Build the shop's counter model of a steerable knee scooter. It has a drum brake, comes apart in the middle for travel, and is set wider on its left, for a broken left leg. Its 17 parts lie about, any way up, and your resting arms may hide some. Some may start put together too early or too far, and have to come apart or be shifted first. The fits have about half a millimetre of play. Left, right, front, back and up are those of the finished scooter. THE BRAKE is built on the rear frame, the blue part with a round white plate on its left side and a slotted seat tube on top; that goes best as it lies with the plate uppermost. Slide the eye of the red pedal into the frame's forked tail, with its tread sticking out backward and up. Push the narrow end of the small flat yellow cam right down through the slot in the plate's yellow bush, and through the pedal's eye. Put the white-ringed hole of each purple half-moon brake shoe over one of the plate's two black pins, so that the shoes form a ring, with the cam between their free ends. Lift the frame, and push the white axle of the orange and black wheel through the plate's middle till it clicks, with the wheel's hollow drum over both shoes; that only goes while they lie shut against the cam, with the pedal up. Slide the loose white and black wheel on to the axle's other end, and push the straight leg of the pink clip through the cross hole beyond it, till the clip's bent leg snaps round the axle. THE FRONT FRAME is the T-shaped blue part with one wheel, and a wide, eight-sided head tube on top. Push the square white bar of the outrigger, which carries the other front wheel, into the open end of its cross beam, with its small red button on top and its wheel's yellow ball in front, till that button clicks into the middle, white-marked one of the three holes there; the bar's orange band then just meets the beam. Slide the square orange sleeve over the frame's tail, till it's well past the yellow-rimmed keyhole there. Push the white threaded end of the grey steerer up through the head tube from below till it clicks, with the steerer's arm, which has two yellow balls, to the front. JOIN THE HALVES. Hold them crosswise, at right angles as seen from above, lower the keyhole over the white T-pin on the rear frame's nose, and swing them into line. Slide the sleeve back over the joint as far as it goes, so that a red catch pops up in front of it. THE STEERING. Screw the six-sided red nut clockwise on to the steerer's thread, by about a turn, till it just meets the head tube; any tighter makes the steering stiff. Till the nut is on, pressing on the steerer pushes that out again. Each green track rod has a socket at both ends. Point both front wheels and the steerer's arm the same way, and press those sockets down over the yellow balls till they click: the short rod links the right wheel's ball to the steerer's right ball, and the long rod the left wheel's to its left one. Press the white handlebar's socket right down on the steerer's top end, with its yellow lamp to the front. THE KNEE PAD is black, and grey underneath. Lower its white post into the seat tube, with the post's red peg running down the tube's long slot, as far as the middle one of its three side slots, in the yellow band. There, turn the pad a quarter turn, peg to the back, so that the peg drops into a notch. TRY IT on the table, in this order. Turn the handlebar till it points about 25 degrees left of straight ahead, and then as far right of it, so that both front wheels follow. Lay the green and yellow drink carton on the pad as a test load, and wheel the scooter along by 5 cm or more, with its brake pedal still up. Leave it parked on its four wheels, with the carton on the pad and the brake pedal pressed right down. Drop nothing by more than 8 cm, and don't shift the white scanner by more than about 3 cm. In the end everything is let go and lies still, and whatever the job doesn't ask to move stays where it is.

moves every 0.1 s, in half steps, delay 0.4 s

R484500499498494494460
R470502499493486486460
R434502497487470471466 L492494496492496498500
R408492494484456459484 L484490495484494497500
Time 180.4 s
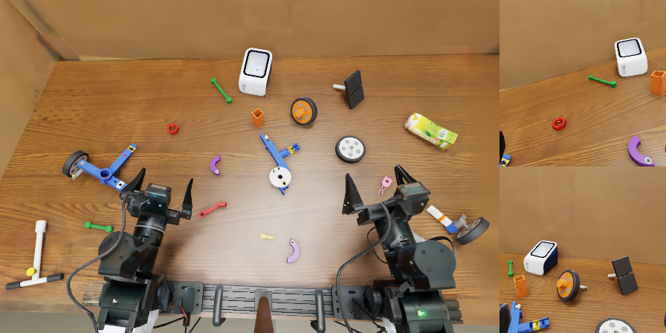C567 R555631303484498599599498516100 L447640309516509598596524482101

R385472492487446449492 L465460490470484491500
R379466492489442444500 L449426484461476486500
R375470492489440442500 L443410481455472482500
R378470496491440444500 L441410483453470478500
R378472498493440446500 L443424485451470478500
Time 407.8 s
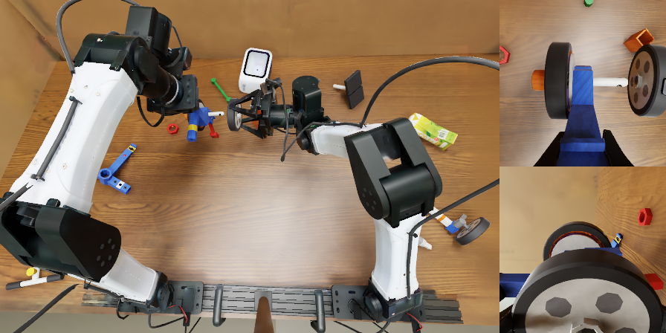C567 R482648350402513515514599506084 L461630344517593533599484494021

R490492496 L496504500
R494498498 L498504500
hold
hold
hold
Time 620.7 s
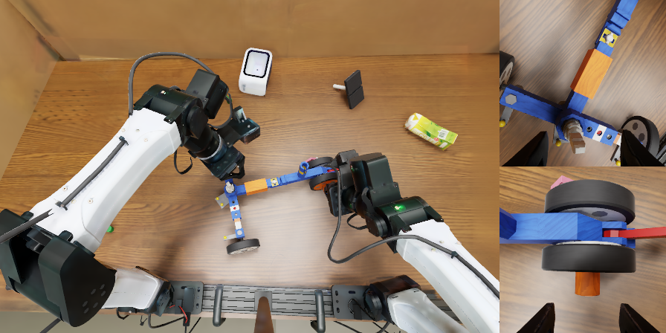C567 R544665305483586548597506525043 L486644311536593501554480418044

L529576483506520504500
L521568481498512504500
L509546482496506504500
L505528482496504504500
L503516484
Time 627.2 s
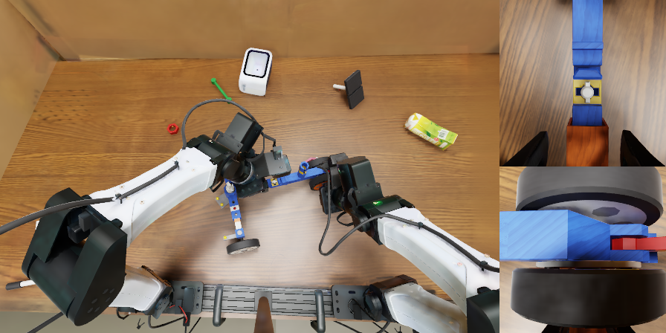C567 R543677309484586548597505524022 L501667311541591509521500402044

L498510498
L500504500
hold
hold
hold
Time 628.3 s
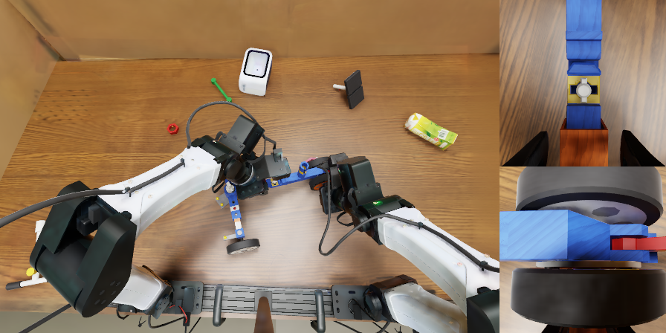C567 R543677309484586548597505524022 L500670311539592506521497402044

L500496502502500498482
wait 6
R488500497500494504500 L510492500500502496490
R478500495498488506500 L518486499502504492490
R468500492498484510500 L528480499502506490490
R457498490497480512500 L536474498501508486490
R449498486497476514500 L540470498501508484490
R443498485495474518500 L544466498501508482490
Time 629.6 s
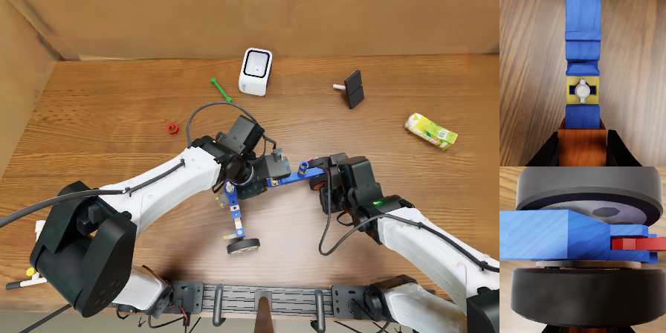C567 R543677309484586548597505525022 L500670311540592506522497402027

R449498484495478518500 L546468502499508486490
R451498484495480518500 L550470502499506486490
R455498484495482516500 L550470508499504488490
R457498484495482516500 L557472509501506488490
R457498484495482516500 L563472511501506486490
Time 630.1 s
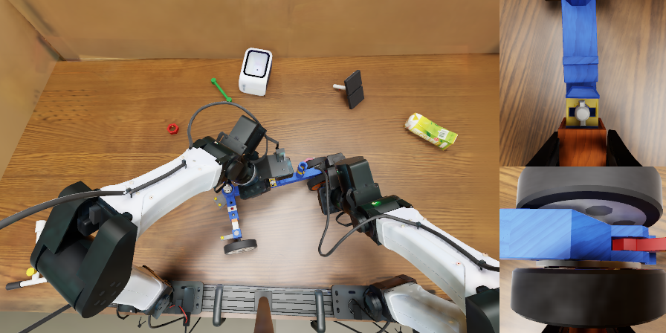C567 R541677309481586548596504529022 L503669310543590506519498402027

R457498484493482516500 L569470511501506484490
R457498484495482516500 L573470511499508484490
R455496486495482516500 L575470510499508484490
R455498484495482516500 L579468510501510482490
R455498484495480516500 L578468508501510482490
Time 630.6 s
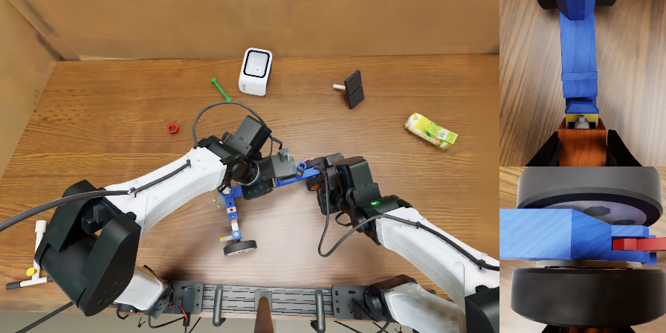C567 R541677309481586548596505529022 L504669311540591507521498402027

R453498484493480518500 L578468506501510482490
R451498482493478518500 L580466506501510480490
R451496482493478518500 L576470504499510482490
R451496482493478518500 L578470504499510482490
R451496482493478518500 L570470501499510482490
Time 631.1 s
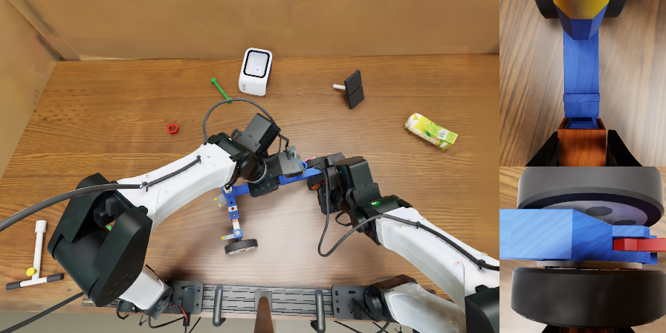C567 R542677309483586548596504528022 L509669312540592507521498402027

R451496482493478520500 L564470499499510482490
R461498486495484516500 L550476500499508486490
R471498489495490514500 L542482502499506488490
R480498491494494510500 L534486502500506492490
R480498491494494510500 L534486502500506492490
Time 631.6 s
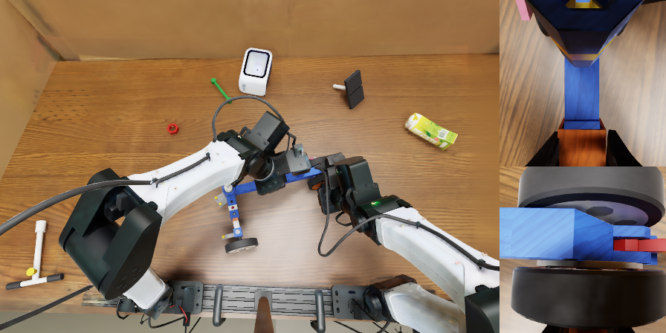C567 R542677309483586548596503528022 L511669313539592507522498402027

R486498493496496510500 L528488503498504494490
R490498494496498508500 L522492503498504496490
R496500494496502506500 L518494503
R500500496496504504500 L514498503498502498490
R506500498498506502500 L508500504498502500490
R506500498498506502500 L506502504498500502490
R506500498498506502500 L506502504
R504500496498504502500 L506502504
R504500496 L506502504
R504500496498504502500 L506502504
R504500496498504502500 L506502504
R504500498 L506502504
R504500496 L506500504
L506500504
L504498502
hold
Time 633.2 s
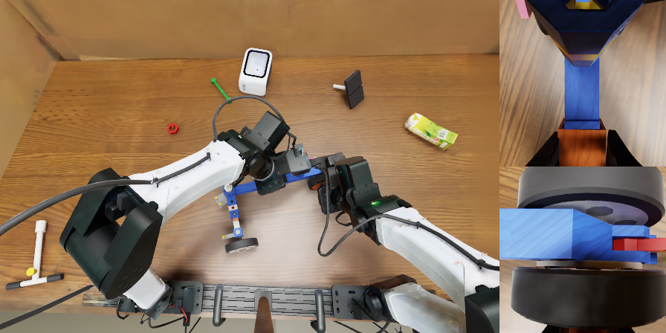C567 R542677309483586548596504527022 L511669313539592507522498402027

hold
hold
R498500500500500500516 L502500502500500500516
R498500500500500500516 L502500502500500500516
R498498502500500500510 L500500500500500500512
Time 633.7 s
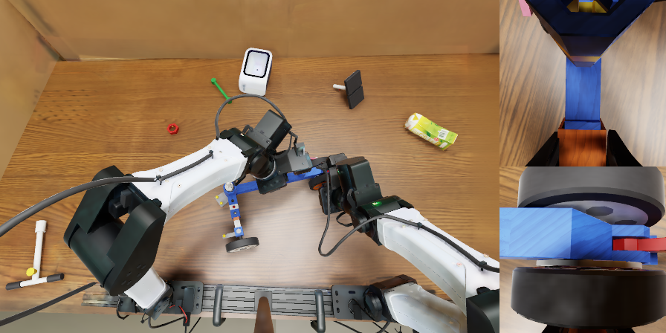C567 R543677309484586548597504525022 L512669314538592506522498402027

R496494508 L496506496
R496494508 L496506496
R496494508 L496506496
R493482520506500502500 L504496504502500498500
R490470533510500504500 L511484514504500496500
